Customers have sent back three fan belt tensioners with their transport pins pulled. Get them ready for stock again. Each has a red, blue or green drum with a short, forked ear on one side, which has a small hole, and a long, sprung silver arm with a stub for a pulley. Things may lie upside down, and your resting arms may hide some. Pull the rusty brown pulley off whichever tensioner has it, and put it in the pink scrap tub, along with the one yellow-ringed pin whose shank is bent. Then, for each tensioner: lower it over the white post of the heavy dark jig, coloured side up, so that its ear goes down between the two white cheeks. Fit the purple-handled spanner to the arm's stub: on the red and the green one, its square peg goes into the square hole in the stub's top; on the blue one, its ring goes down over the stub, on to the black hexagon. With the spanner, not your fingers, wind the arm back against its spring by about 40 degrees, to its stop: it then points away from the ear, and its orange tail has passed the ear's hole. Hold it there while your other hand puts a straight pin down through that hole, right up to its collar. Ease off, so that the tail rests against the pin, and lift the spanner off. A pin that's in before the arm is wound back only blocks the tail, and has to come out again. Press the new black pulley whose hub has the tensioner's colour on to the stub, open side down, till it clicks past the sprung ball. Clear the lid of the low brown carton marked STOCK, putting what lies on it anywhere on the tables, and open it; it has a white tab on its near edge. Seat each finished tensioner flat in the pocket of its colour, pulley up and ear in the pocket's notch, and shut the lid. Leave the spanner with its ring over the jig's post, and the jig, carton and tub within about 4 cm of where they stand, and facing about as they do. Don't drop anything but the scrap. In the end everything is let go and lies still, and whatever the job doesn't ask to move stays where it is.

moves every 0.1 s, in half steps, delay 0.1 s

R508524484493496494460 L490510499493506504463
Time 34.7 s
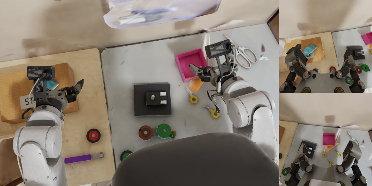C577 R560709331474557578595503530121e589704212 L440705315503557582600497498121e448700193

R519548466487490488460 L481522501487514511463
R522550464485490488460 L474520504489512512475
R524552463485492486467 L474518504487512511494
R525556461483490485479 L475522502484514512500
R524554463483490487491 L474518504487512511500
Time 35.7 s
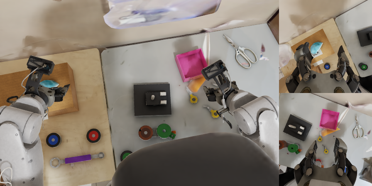C577 R568732315475579556588494548057e600701206 L431715316511576564596510472084e429695202

R524552463482488489500e544482499 L477520502485516509500
R526552463483486487500 L478518505486516507500e443468520
R523556459482486489500 L477522502483518508500e434460522
R522552462484488490500 L473520501487516509500
R519544468486490492500e536484505 L473524501483520508500
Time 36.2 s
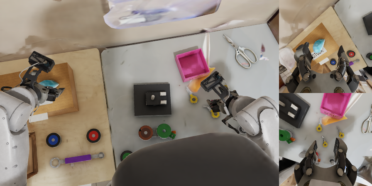C577 R574745305477589540581495559057e608698205 L425721316515585551589511456084e418688209

R516538471487490495500e537482510 L470530503480526507500e451454537
R520540472487488493500 L464530505480526507500e446446542
R518540472487490493500 L458530501479526509500
R513524483491494496500 L477518502488516505500
R510522484493494496500e525486509 L482514504491512502500e476466523
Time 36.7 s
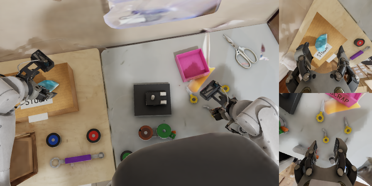C577 R577754299478593528575498566057e613695206 L418728316519593532576507436084e409679218

R510524484493494496500e529484510 L481518501489518501500e472458528
R513524483493494494500 L471518501488516505500
R509514490497496497500 L485510502493508502500
R506510491496496499500 L491508502496508501500e486474515
R507512489494496498500e518488509 L493510502496510501500e481468516
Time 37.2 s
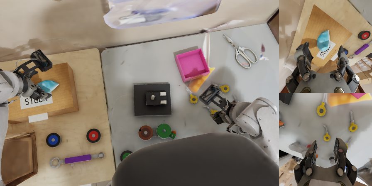C577 R579759295479595523572499569057e617692208 L415732317521595523568503427084e406673223

R509514490495496497500e522486512 L482510499493508502500
R510512494 L487508501494508500500
R508510494499498498500 L489508501496508501500
R506512491497496497500 L493510502496508501500e489472518
R506510493 L494508500496506501500e486466515
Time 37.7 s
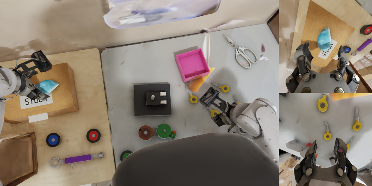C577 R580761293480596519570500571057e620691209 L413734317522596517562499421084e404669227

R504504499e514490510 L488502499
Re513492507 L496498501
R504500501
hold
hold
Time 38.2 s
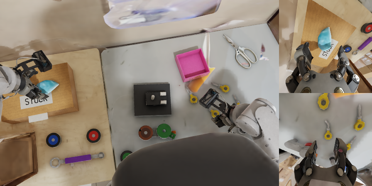C577 R580762293480596518569501572057e621690210 L412735317522596515560499420084e403665229

hold
R507518506498502499500 L498522499500502500500
R512536509498506499500 L498542499500506500500
R507542506 L503550497
R498540501 L505548497e506498510
R496528499 L505534497e498490508
R496516499 L495518497
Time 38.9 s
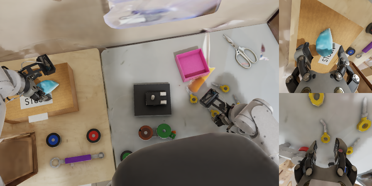C577 R582770294482597518571501570057e620691211 L412744317523596515558498419084e404666231

R496506501500500500460 L496506501499500502460
R496502501500500500460 L499502502500500500460
R496500499500500500460 L501500502500500500460
R498500499500500500473 L502500501500500500460
R498500499500500500473 L502500501500500500460
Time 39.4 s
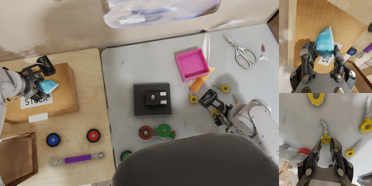C577 R582772294482597518571501570028e619692211 L411746317522596514558499419056e404666231

R498500499500500500473 L504500501500500500460
hold
hold
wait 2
R498488499 L500486500
R500476500 L500470500
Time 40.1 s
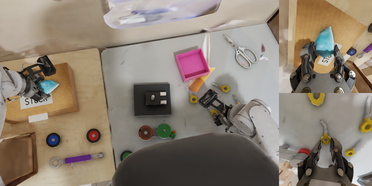C577 R582771294482597518571501570028e619692211 L412745317522597514558498419056e404665231

R501470502 L495460503e478470496
R506470502 L495460503e476464496
R504480501 L492476500
R506492502 L494492500
R506498502 L496498499
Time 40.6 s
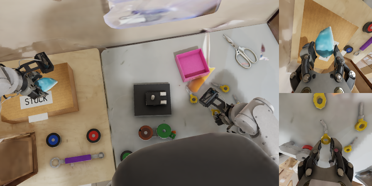C577 R581766294481597518571501570028e620691211 L412738317522596514558498419056e401661231

R504500501 L496498499
R504500501 L496498499
R504498501 L496500501
R504498501
hold
hold
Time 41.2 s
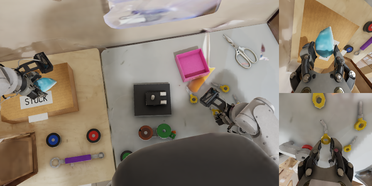C577 R582766294482597518571501570028e620691211 L411738317522597514558499419056e401661231

hold
R488488524499504502490 L528500511
R475476547499508502490 L556500523
R465470561504508501490 L571498529
R463470563502508501490 L569498530
R463472561501510502490e484508562 L567498530500498500490
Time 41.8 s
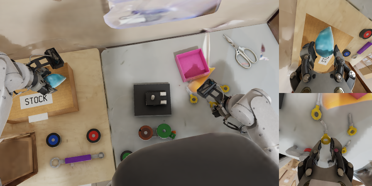C577 R578762302483597518575501567028e617693218 L421738321522597514558499419056e404662235

R463470563501510502490e490500563 L567500528
R469476562502508501490 L565500527e526498534
R466480566502508501490 L567500528e530496537
R463482561500508500490 L563498529499500502490
R467488555501508502490e481494557 L563510527
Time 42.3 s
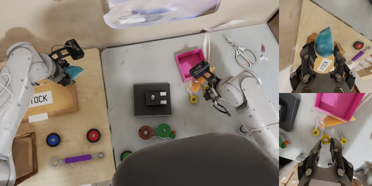C577 R570756316484597520580501560028e611695232 L438738329521597514559499420056e411663243

R471494548501508502490e491488551 L563520527498498499490
R488498532 L545518518
R485496533501502498490 L528536511
R476498537500504500490 L516558510
R478496529e493488533 L514552502
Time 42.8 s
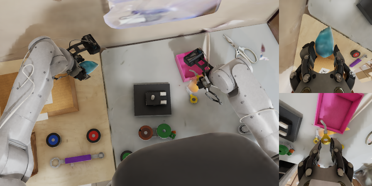C577 R565755326485597521583501555028e607694242 L449744335521597515560499420056e421665250

R483498525502504501490e500486531 L507556496498498501490
R493502527501504498490 L501564498
R489502526 L500570492
R487500519 L500546494
R484500521502502501490 L500538494
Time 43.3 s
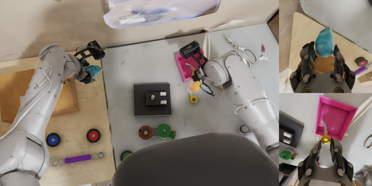C577 R562755332485597521585501553028e604692249 L451758335521597514561499420056e429668253

R485502527502504501490e493488527 L501536498498498499490
R483502526500504500490e494484531 L499532498
R495498517 L500516500
R497506510 L498510499
R495514503 L500510500
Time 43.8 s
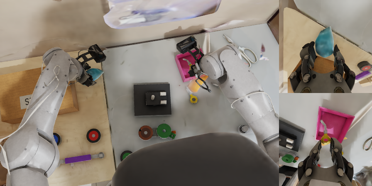C577 R559756337486596522586501550028e602690254 L451765335521597513561498421056e435669255

R496518501 L501510498
R496516501 L501510498
R496516499e507494506 L500510500
R496514499e509492506 L498510499
R505512503 L500506500
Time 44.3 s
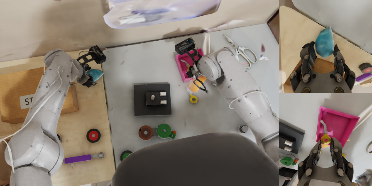C577 R558760336485596522586502551028e602690254 L451768334521597513561498421056e438669256

R503506505500500500522 L500504500500500500522
R499502502500500500522 L500500500500500500522
R498498501502500501518 L500500500500500500518
hold
hold
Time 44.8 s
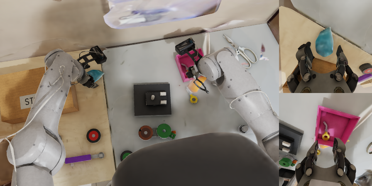C577 R558761337485596522586502550048e602689254 L451768334521597513561498421076e438669256

hold
hold
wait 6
R488486476498492499532 L498472499
R475472452498486499532 L498442499
R480480464500488500520 L499454502
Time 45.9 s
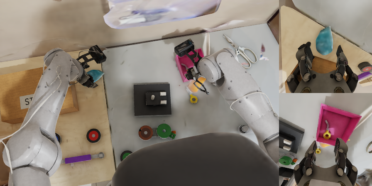C577 R557759334485596522585501553068e604690253 L451765334520597513561498421076e435669255

R481494462500488500500 L501456498509502504460
R474500448498484499500 L498442493515502512460
R467502436498480499500e524494486 L498428491519504513473
R467502436499478498500e528492489 L500428492519506513492
R471500439501478498500 L498430491519506513500
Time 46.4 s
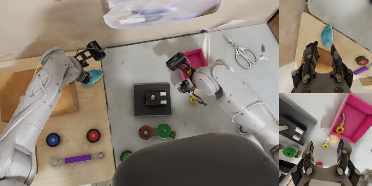C577 R550757322482597519577501564079e608690249 L450749334512596524560512421037e419669246

R469500438500480500500 L498428493519504513500
R470500434498480499500 L493434488519504515500
R468500432498478499500 L490438483521504516500
R469500438500480500500e516492496 L489446480517504515500
R473502445500484500500e514490502 L478460465518504517500
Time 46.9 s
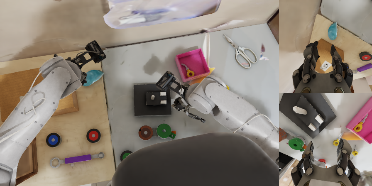C577 R542757306480597515564501577079e612690245 L448732332501591541555534424036e409666238

R479498455501484498500 L468470450524502521500
R486496476500490500500 L478490457513502514500e473502454
R486498476500492500500 L479502455511502513500
R483500469500490500500 L464500447518500517500
R484500467498490499500e506492508 L467506444514500516500
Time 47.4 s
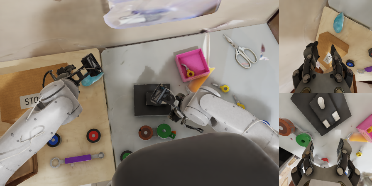C577 R538757298479597514556500583079e614689245 L441725323488582556548555431036e401664227

R485500469498490499500e508490510 L470508440514500516500
R483498471502488501500 L464502439518500519500
R482496473502490501500 L470508440512502516500
R483498469500490500500 L472512443512502516500
R482500466500490500500 L464514439516500519500
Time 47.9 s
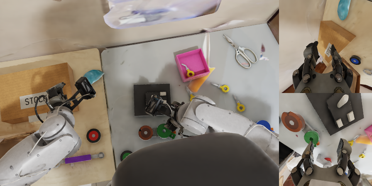C577 R534757290478597512548500588079e615688245 L432725310476569569539572442036e394660214

R484500467499490502500e504494509 L470520442511500515500
R485500471498490501500e503492511 L472528443509500515500
R490498483500492500500 L467532444514498518500
R488498482500494500500 L468540440509498519500
R487498480500494500500 L468544442508500519500
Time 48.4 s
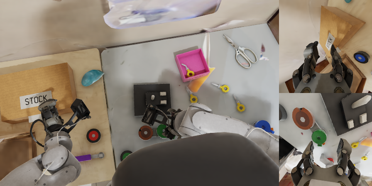C577 R531757283476597510542501591079e615687246 L424729297466553577527585454036e392659205

R485498478500492500500 L465544445512498518500
R487498478500492500500e499494510 L467546444510498517500
R489498485e503492513 L483534461503500511500
R493498494 L487528470504498509500e509520480
R493498494501496502500 L484522475506498508500e512522478
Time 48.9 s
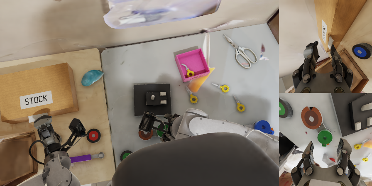C577 R528757279476597509537501593079e615687247 L417737286459540582515592463036e393662201

R492498492 L483526471504498507500
R496498491 L487518478504498507500
R496500491500498500500e501492513 L492516481503498505500
R498500493e500490515 L494514484501500504500
R498498499 L493512486501500504500
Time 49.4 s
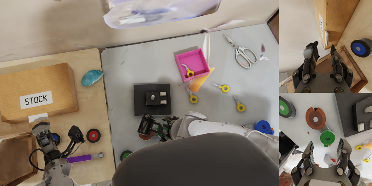C577 R527757277475597508535501594079e615686248 L414741281455534583510594467036e396666198

R496496499500498500500 L495510486503500503500
R497498497 L495510486503500503500e509514482
R495498497 L495512486501498504500e509514480
R495498497 L496508491
R495496497e499494512 L499504496
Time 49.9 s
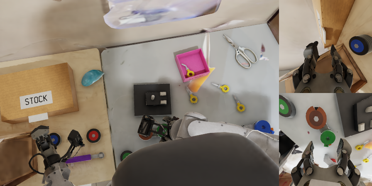C577 R527758277475597508535501594079e615686249 L412743279454530584507595469036e397668195

R496496499e499494510
R499496504
hold
hold
hold
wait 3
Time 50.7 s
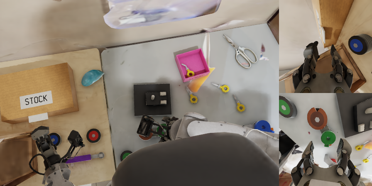C577 R526757276475597508534501594079e615685250 L412744278454530583507595469036e398669195

R501500502500498500500 L499498502499492502500
R505502505 L498498501499484504500
R506502508 L502498507499480504500
R508502510501498498500 L500496508498480506500e531540492
R504502507 L502496507501488502500e522526487
R503502503 L499502498
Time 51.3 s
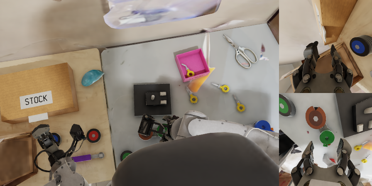C577 R527757278475597508533500594079e616684250 L412743279441529576507595469036e402675195

hold
hold
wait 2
R500510500 L498506516
R500520500 L493512533
R498526499 L491510541
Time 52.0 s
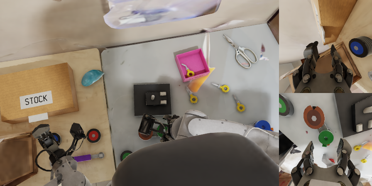C577 R528758278476597508533500594079e616684250 L412745281440529575508595469036e403677195

R497526497 L492508537499500502500e519522497
R497524497 L495508534e523522492
R497522495 L491510527
R497522495 L493482519499496502500
R497522497 L497450512499494502500
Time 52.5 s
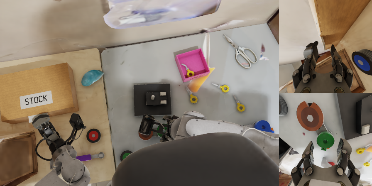C577 R528764278476597508533500594079e615686250 L410746289440529574507595469036e407680196

R497518497 L499436512502494501500
R497514497 L496436515501494502500e499498481
R497508495499500502460 L494432521501494502500e505502481
R497504497499500502460 L495434519500492500500
R499502498498500499460 L495434526498494499500
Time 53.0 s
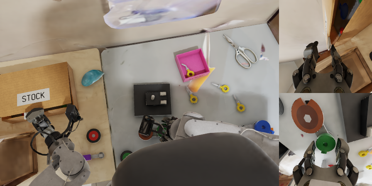C577 R528767278475597508533500594064e614686249 L409732292435528570507595468036e406679194

R499502498498500499460 L493430535496498499500
R499502498500500500460 L493436535496498499500e505506497
R499502498500500500460 L491438541496498499500e513514497
L491446541493498496500
L493446544492500498500
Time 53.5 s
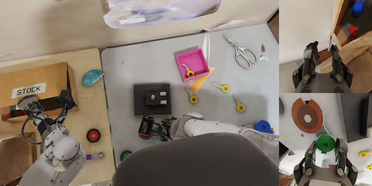C577 R528767278475597508533501594061e614686249 L408717300433534567508592462036e406680196

R499498498 L491444549495502497500
R499494498 L492448556493504496500e514516524
R499492498 L492450556495504497500e521520522
R496490499 L490460555492508490500
R496486501 L488462563487514488500
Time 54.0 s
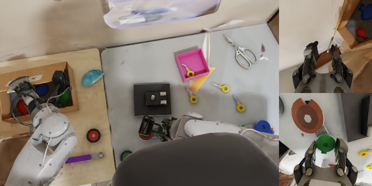C577 R528767278476597508533501594061e614686249 L406706313437542566510588453036e408681203

R497486503 L485460556490512491500
R497486505 L484466560490512489493e501494542
R497486503 L485472566485514486493e499486551
R495486503 L487474559489510487500
R495486505 L486476560488512489500
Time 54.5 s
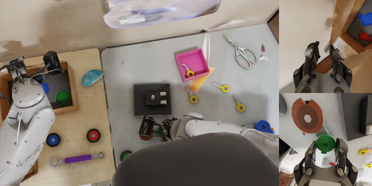C577 R528765277476597507533501594061e614686249 L403700328451558566513579440030e406678213

R495486505 L488488563485514486500
R495486505 L487486559489512487500e480450555
R495488505 L491488535496506493500e473452532
R497490505 L489492526495504497500
R497490503 L495500528491506494500
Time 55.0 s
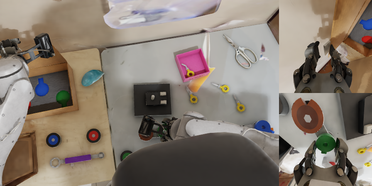C577 R528764277476597507533501594061e615686250 L401698340464568564514571432030e403669225

R497490503 L494500530493506494500e490464530
R495490505 L498498524495504495500e486458523
R495492505 L492496516495504497500
R495492505 L494496517
R495492503 L494498515497502497500
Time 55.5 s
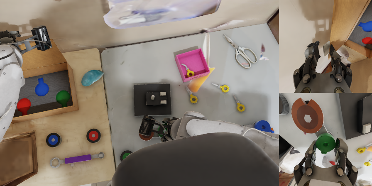C577 R528763277476597507533501594061e615685250 L400699346471573561515567427030e402663230

R495490503 L498500514495504497500e490466516
R497494503 L498500514e486460515
R499496502e501492511 L491496510498502501500
Re501492511 L495498505
hold
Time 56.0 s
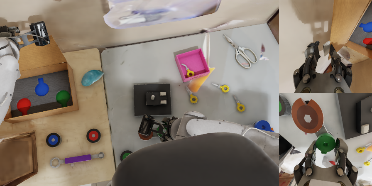C577 R528762278476597508533501594061e615685251 L400699349474576560515564425030e401658233

hold
hold
R495482511500494500490 L505474489
R492466523500488500490 L509448480
R487456534504484501490 L510436471
R487456536503484503490 L510442463e468458473
